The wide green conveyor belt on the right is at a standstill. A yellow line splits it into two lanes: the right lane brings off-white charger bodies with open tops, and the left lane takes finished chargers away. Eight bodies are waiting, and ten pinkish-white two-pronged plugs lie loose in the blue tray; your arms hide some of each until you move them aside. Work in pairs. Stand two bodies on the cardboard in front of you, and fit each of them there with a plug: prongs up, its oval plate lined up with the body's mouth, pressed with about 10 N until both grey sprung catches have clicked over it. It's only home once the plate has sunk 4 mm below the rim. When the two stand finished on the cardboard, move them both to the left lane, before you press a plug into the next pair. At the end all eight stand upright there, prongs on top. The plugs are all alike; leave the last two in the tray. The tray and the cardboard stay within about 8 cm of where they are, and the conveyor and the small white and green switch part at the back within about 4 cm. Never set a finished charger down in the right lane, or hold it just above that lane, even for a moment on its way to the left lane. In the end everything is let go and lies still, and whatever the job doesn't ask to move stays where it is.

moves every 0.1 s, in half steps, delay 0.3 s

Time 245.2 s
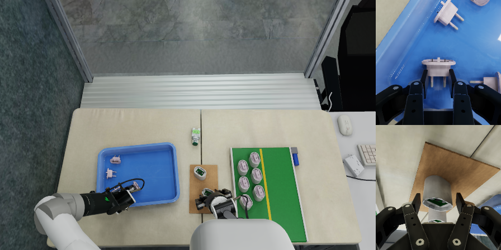C560 R525809345482585550406500466063e584764274 L432814345470586541419500441031e418714300

R507476497 L506476499502496495490
R511452490503500501500 L509450500505492491490
R538424500514492502500 L515434508518476473490
R558408505523486502500e567496472 L525438510526462457490
R587422520533482504500e593488457 L525458506522454449490
R598440528538478506500 L529478504518452445490
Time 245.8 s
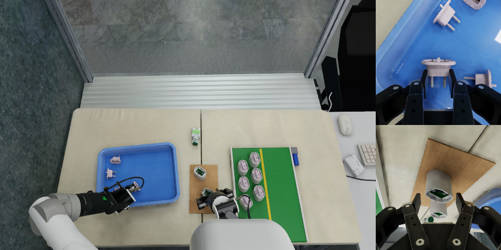C560 R527802344480583552406500465063e588763273 L435808345474587542423507437031e415712298

R615458527537476507500 L531490500511452444490
R619468520532472511500 L532496498505454442490
R624486509516472515500 L539496499501456442490
R627498501506472517500 L545496496496456442490
R632500512505486515500 L556494497493460439490
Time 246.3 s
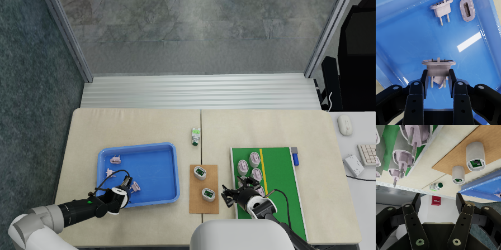C560 R548784350461561569416506447063e613757265 L445801347499587550468547418031e407711288

R637504522504500513500 L564496494490464438490
R625504533507514510500e521480483 L575496490488470439490
R618502543510526506500e504498485 L587496487486476440490
R585502534509524505500 L598494495489478441490
R563502525506518504500 L599494503491476440490e521556499
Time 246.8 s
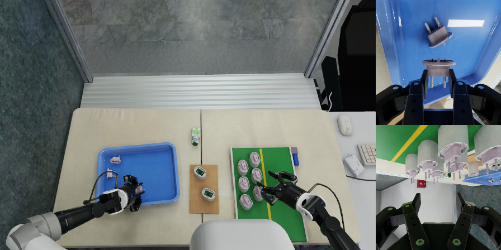C560 R579782354444548567423499436063e633742258 L461798347530581550527543414031e405716284

R533502513504510503500 L600496514494474441490e530568499
R511502504 L598502519494472441490
L600502527499470443490
L599500534503468443490
L599504534504472445490
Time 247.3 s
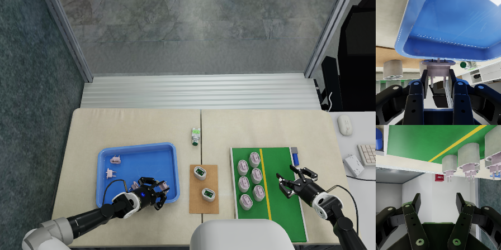C560 R596782361453542578414500449063e634742256 L486795349559559555562511422031e411728283

L594510534506476448490
L574518524503484461490e584580481
L553526512500490473490e571564477
L523522502498494487490
L512508497
